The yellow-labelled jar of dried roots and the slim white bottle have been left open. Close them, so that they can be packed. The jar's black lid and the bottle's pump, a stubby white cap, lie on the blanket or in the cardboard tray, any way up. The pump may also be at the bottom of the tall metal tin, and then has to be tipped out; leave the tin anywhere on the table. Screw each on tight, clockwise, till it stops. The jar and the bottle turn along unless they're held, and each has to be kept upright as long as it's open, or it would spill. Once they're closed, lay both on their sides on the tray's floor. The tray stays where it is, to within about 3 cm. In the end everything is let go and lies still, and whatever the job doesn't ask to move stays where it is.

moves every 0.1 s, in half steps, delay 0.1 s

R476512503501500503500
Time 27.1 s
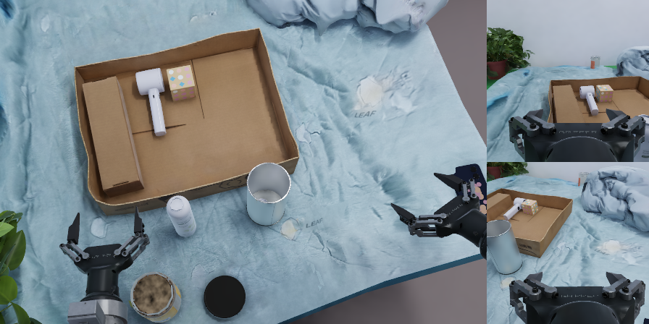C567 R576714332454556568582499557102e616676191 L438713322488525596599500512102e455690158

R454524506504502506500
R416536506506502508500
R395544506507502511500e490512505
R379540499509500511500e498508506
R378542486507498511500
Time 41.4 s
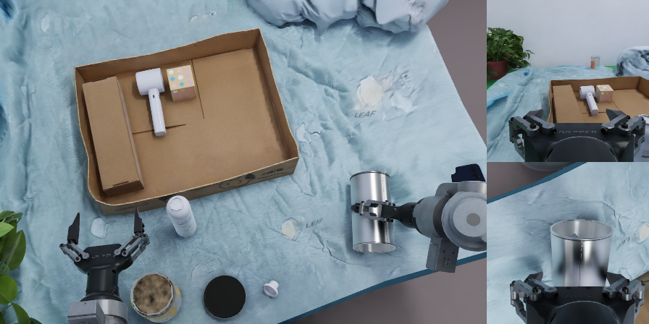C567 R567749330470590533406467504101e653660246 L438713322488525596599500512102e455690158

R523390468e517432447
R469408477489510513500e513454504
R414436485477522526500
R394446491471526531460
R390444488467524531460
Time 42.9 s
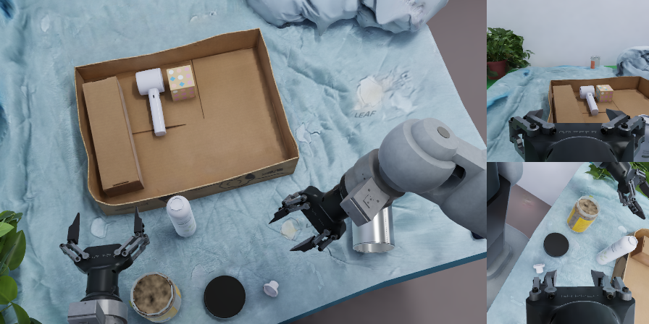C567 R513713304445582484436472572057e635674286 L438713322488525596599500512102e455690158

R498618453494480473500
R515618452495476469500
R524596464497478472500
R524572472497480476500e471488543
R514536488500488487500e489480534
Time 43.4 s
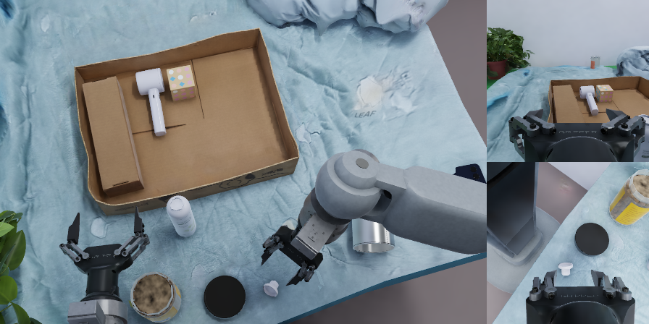C567 R514739294469591473421491560057e625679295 L438713322488525596599500512102e455690158

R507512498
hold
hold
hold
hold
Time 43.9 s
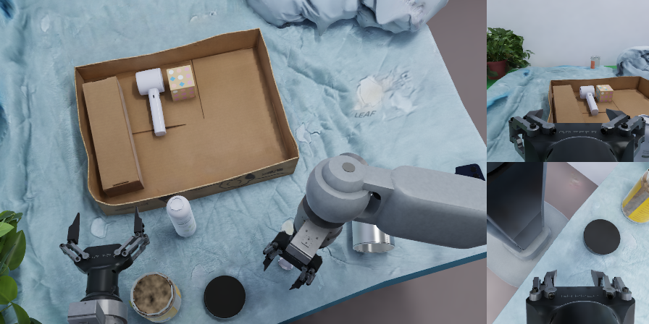C567 R516742293474592472418494558057e623677298 L438713322488525596599500512102e455690158

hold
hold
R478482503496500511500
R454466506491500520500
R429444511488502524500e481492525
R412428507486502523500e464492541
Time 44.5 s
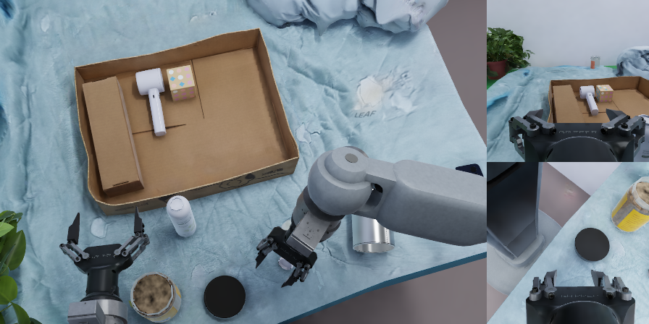C567 R509737293465588468419489558057e622677300 L438713322488525596599500512102e455690158

R418458513505502504500
R429494513519500485500
R497528510519492479500e452472556
R564552529520490477500e513448532
R610554542515490473500
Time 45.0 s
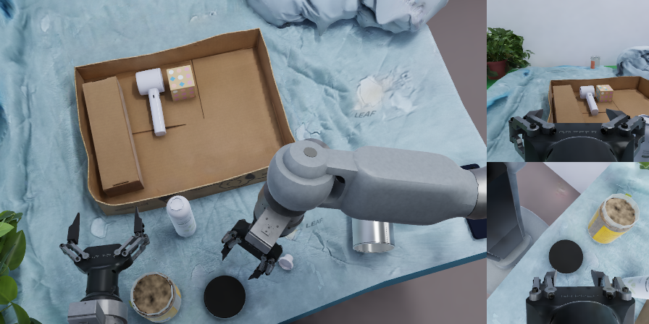C567 R498734297470592476418488556057e610675311 L438713322488525596599500512102e455690158

R614538537508490475500
R594520535506494481500
R575512527504496482500e527446513
R538502512501498490500e512458516
R514500509
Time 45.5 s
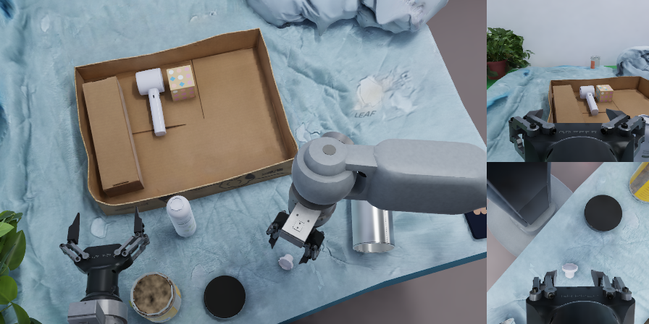C567 R521742305488597480413499550057e619664313 L438713322488525596599500512102e455690158

hold
hold
hold
R498522493 L522488518507504498500
R495546488 L541478534514510496500
R497558482 L570464556523518495500e475528538
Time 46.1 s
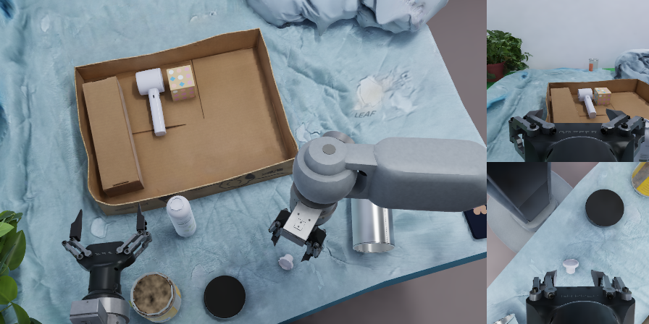C567 R521744306488598481413499550057e619662313 L441711324491522597599499510102e455692159

R497558482498502499500e491504503 L587456570527520496500e468536553
R498542487e493494508 L597452571529524495500
R502526492 L600450568529526495500
R499510497 L598452561528526497500
R499506497 L601448558528528497500
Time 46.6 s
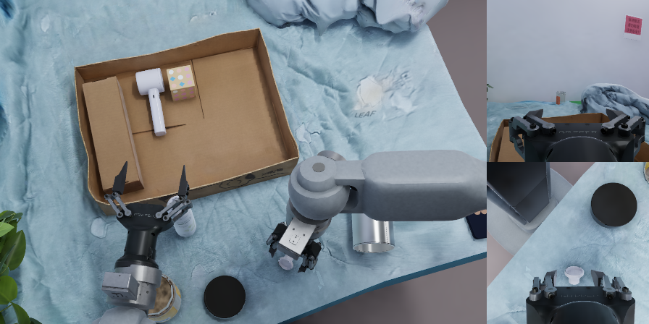C567 R521754303488597480414500551057e617664314 L463697341511496599599494489102e450700174

R499504497 L603450552528532498460e468532584
R501504498e497486510 L604446550528534498460e464528593
R501502498500500500460e496482511 L605448545527538502460
R501500503500500500460 L609448540528540503469
R498500499500500500469 L608448535527544507481
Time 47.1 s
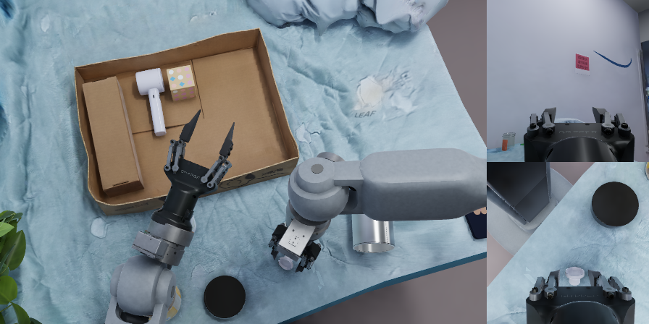C567 R521755303488597481414500551039e617662315 L491681352541471587591501458057e443708197

R501502498500500500485 L612452532525550508490
R501500498500500500485 L601454526520556515500e449486650
R501500498500500500485 L598464523514558521500e448470660
R501472503502498501490e503472511 L572480517509556530500
R501444509e508460515 L562492510502556532500
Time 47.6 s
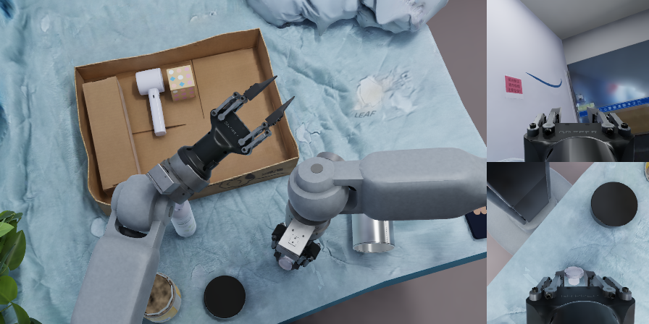C567 R521754302489597480414500551031e617661315 L519668357580465550558521422043e434705231

R481452538523480514490 L529510501495552541500
R463480555542466526490 L511524491492548546500
R460498546543460529490 L476544477488542549500
R460506540541458528490 L457556463486538550500
R457504541541458530490 L433568449482534549500
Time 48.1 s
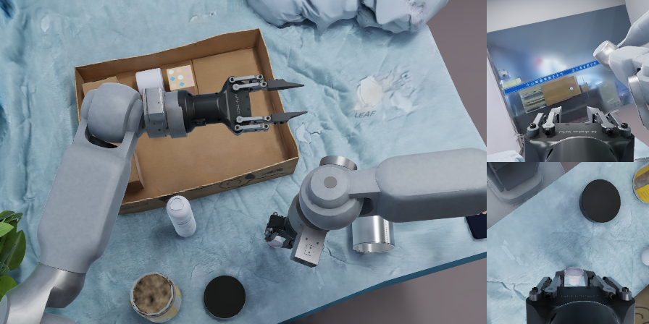C567 R513748314473596504407473525031e621655315 L524674352600503508507529404043e422687260

R459500535536458531490 L424570437481534546500e441416533
R463494530532456531490 L415572431479532539500e433406525
R465490529529454533490e541494465 L414566428480530536500
R472486529526452531490e541492465 L427558439483524528500
R477480526524452531490 L440548451488520525500e455366528
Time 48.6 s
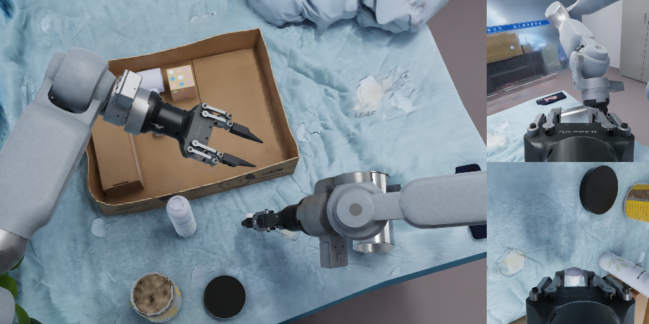C567 R501745322440579514421445473031e629653309 L505690334590535475471509405043e407664268

R483470526519450531490 L468530475493510515500
R491466520515448530490 L487514496498502506500
R503450524512446529490 L497504501e496476505
R511440518508446526490 Le496470507
R525420519503444522490 L496502501
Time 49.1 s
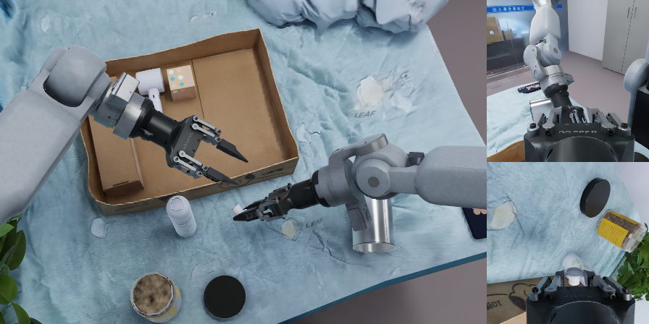C567 R497734323419557486464433435031e633648307 L500694329586540468464502407043e402648272

R534406513496442520490 L496502501
R541390517491446514490e472472535
R546384513489450509490e467466538 Le498468508
R536398514490464505490 Le497462510
R527424515494476500490
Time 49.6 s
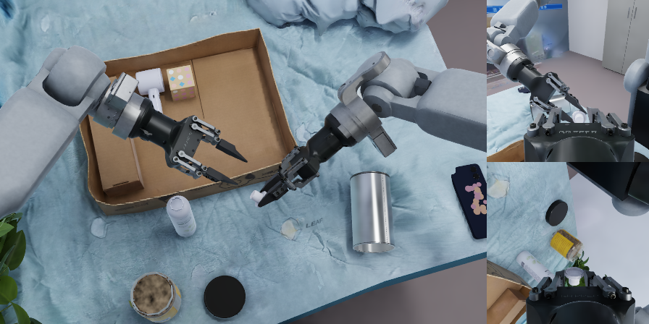C567 R507708322429542443509425434031e628641314 L500694329586541468464502407043e402644272

R515464507496488499490
R502488507e491484508
Re496490505
hold
hold
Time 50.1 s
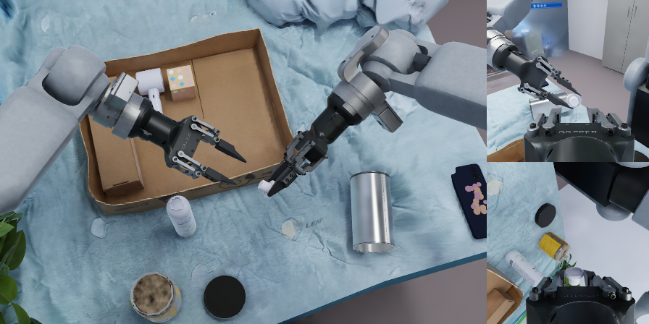C567 R510701323434540436514423437031e625637318 L499695329585541468464502407043e402642273

hold
hold
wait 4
L517508493
L537518485500498500500
L546524475
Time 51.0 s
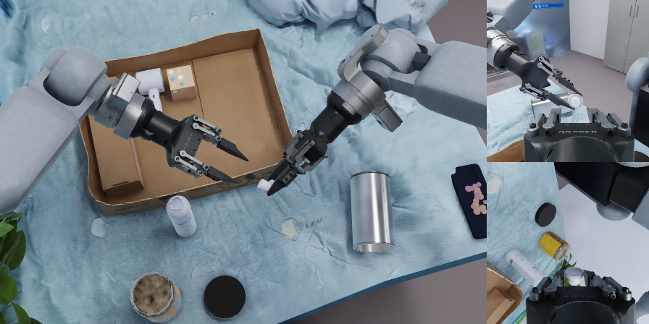C567 R509701323434541436514424437031e625636318 L501695329586541469465503406043e402642273

L545524472498500499500
L533516481e501492503
L522510484e501486504
L511504491
L509502492
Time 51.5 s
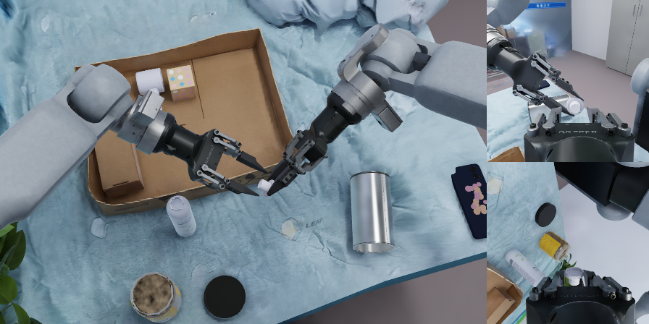C567 R509701323434541436514423437031e625636318 L509699326586540470466502406043e402642273

L506502494
L504502495
L503502497501500498465
L503500497501500498465
L501500496500500500475e499492502
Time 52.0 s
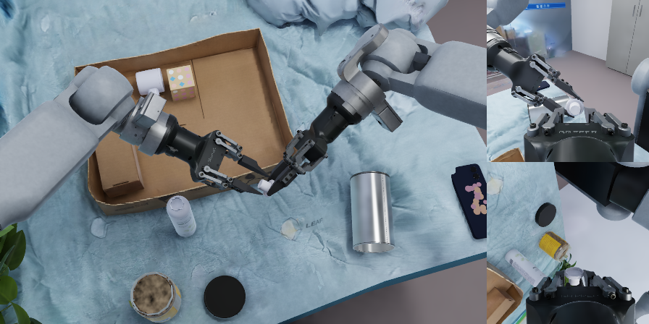C567 R509701323434541437514423437031e625636318 L510700325587540470466503406028e402642273

L501500498500500500485
L501500498500500500485
L502500501500500500485
L501500498
L501500498
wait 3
R500500500500500500530
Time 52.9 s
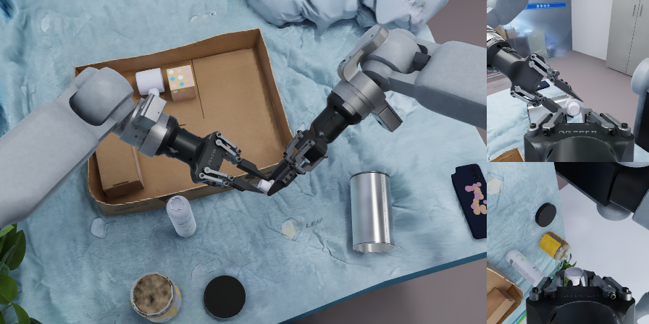C567 R509701323434541436514423437031e625636318 L510700325586540470466502406023e402641273

R500500500500500500530
R500500500500500500525
R500500500500500500508
hold
hold
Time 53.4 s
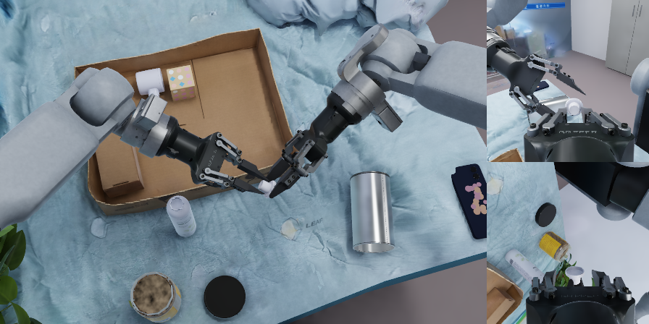C567 R509701323434541436514423437059e625636318 L510700325586540470466502406023e401640273

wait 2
R519488521 L480510496506502513490
R538476540 L459520489512504527490
R497500543484526503500 L434520477518506542490
R446530529467550504500 L419522465521510553490
R420558501456554498500e501542492 L415508464524510556490
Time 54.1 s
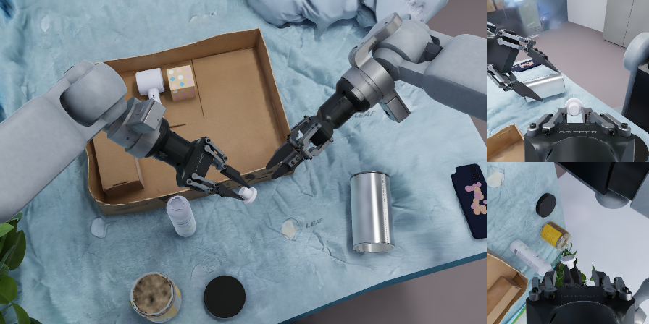C567 R509699330426534443508419441059e625637317 L499704322573562472463503407023e398632270

R403554494456550494500e489536501 L420500468524512556490
R397554492454542485521 L423500484522512555490
R394550495452538480521 L427506497523512558490
R401540502450532471515 L426514516526514557490
R411536503450528467500 L425520524527516553490e531430521
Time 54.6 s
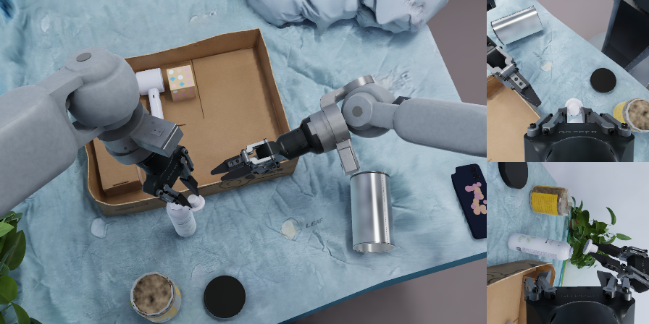C567 R483712333409526468478404482078e621646318 L477707321529595486453501412023e396614267

R428528508450524465500 L435522525522514543490e529442516
R443526509451520463500 L446518523519512533490
R465522516452516461500 L472512510510506516490
R480522517450512461500 L494502500
R498522514449510462500 Le508480501
